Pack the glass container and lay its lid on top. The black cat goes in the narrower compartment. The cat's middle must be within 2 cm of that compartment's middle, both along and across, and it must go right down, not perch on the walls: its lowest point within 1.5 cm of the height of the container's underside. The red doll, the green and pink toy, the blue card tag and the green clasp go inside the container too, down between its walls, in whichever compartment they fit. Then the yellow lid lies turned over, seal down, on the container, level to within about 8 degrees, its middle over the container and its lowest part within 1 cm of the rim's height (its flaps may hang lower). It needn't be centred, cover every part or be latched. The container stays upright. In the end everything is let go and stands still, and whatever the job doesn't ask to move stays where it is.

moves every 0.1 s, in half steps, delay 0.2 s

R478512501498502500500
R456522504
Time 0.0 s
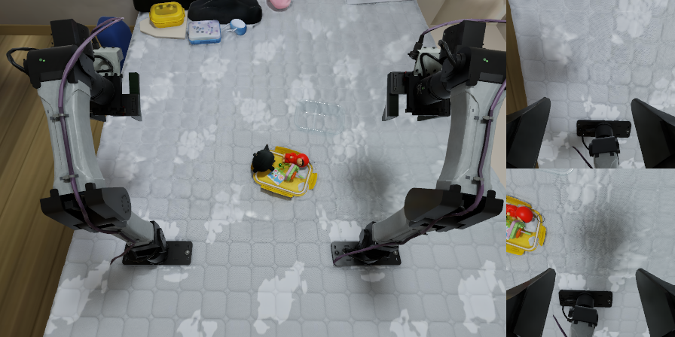C563 R600641360498589546600502501087 L422642360498589546600501501087

R434534506498506500500
R426530506502512500500
R428522506506516498500
R430518508508518498500
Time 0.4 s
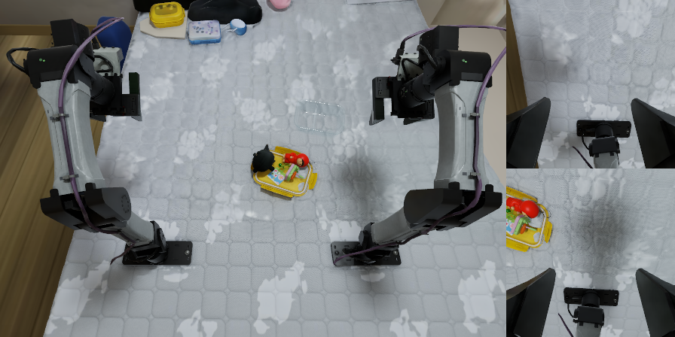C563 R592647361496591541600503503087 L422642360498589546600501501087

R432522510508520500500
R432526510508522500500
R456514508508520500500
R456514508508518500500
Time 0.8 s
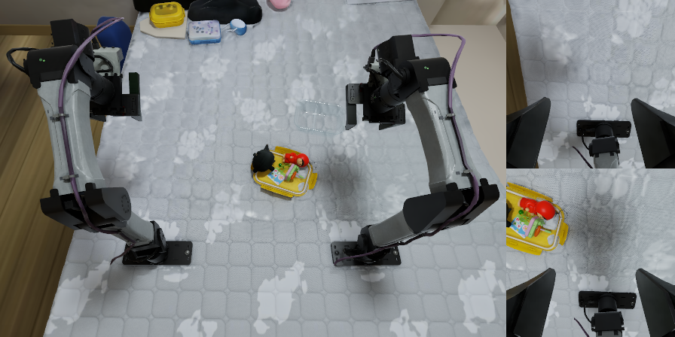C563 R578653361498592539600502501087 L422642360498589546600501501087

R451518511508518500500
R432532510504516498500
R451524511502514500500
R451530515502516498500
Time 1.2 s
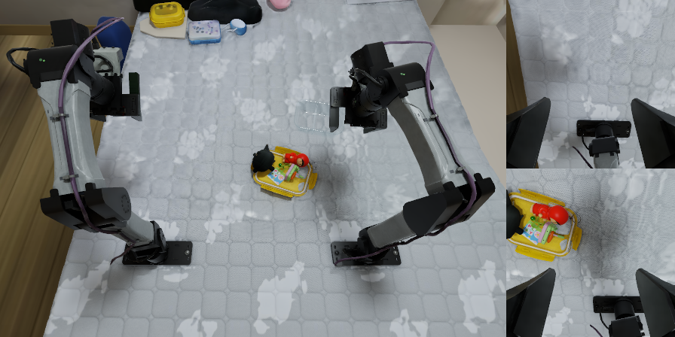C563 R569657362500592540600502496087 L422642360498589546600501501087

R447536515500518498500
R431544514500516496500
R449536511500514498500
R451534513500516498500
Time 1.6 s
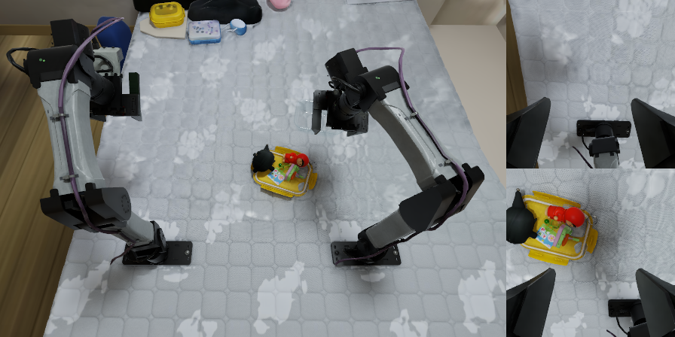C563 R559661363501592540600502493087 L422642360498589546600501501087

R447534513500516498500
R431540512500514496500
R445528513502512498500
R445520517504514500500
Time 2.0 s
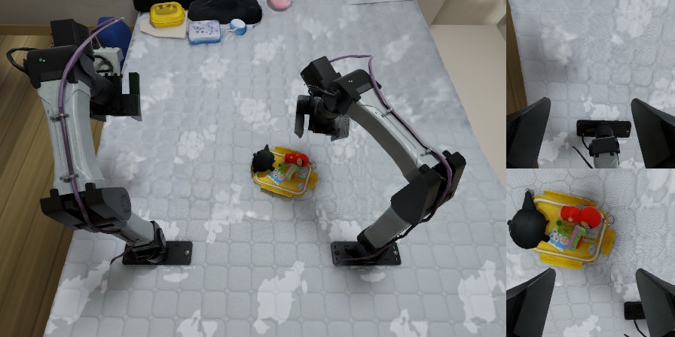C563 R549668363503593537599501489087 L422642360498589546600501501087

R441514519508516502500
R425522520506514500500
R443520515504512500500
R445520517504512500500
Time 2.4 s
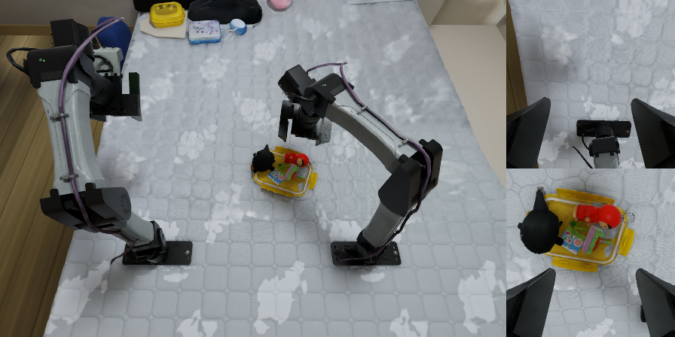C563 R539674364505594535599500485087 L422642360498589546600501501087

R445518517504514500500
R437518516506512498500
R442522509504510498500
R456520508502510496500
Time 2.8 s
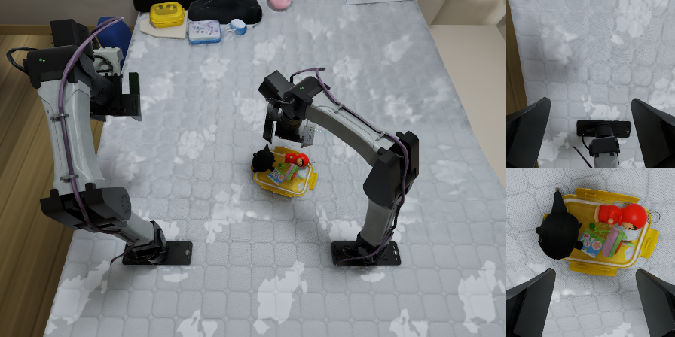C563 R529679365506594534598500482087 L422642360498589546600501501087

R466512510504510498500
R473506512504510498500
R480508505502508496500
R482506505502506496500
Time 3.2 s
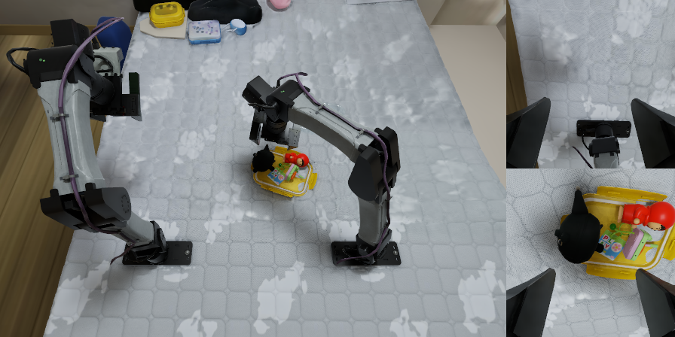C563 R521683366506594534598501479087 L422642360498589546600501501087

R488508501502506494500
R488506501502504494500
R488506501502504494500
R488506503500504494500
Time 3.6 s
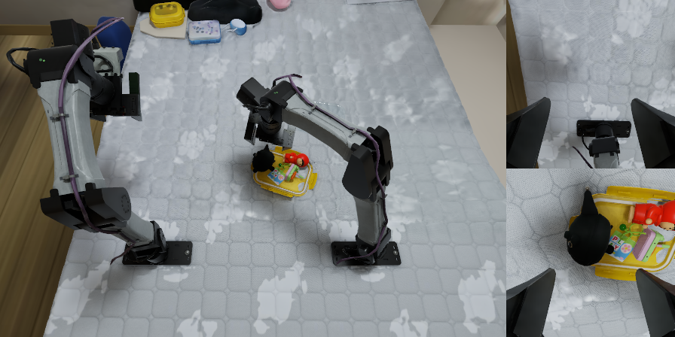C563 R518684367506594534597502477087 L422642360498589546600501501087

R496504500500504494500
R502502500500504492500
R506500496500502492500
R506500496500502492500
